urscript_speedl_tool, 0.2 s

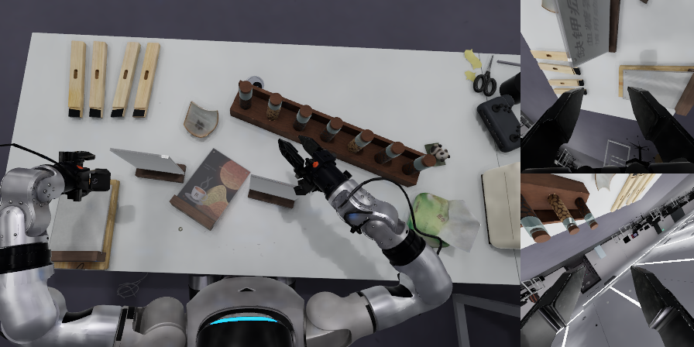R 95 577 187, -55 35 76, -78 -53 -32, 55. L -320 634 133, 1 94 33, -10 33 -94, 55. Camera 849, 5 98 20, 100 -5 0

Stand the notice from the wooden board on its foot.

speedl(in_tool([0.000, 0.000, 0.000, 0.00, 0.00, 0.00]), a=5) # right
rq_move(87) # right
speedl(in_tool([-0.061, 0.134, 0.010, -0.21, 0.04, -0.07]), a=5) # left
rq_move(87) # left
